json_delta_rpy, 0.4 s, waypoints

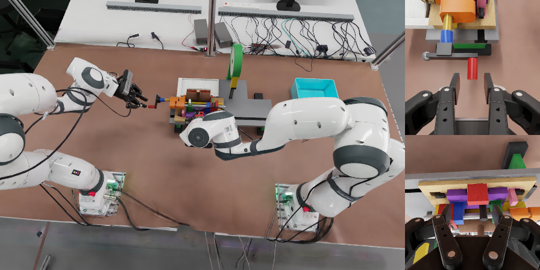R 312 13 230, 62 2 -78, 0 100 3, 64. L 394 310 223, 2 -64 -76, -100 -3 0, 33. Camera -163 -22 1113, 41 2 -91, 7 -100 1

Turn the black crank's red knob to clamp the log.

{"right": {"position": {"x": 10.1, "y": 13.3, "z": -19.4}, "rotation": {"roll": -2.0, "pitch": 0.0, "yaw": 2.0}}, "left": {"position": {"x": 0.3, "y": 0.1, "z": 0.0}, "grip": 0.37}}
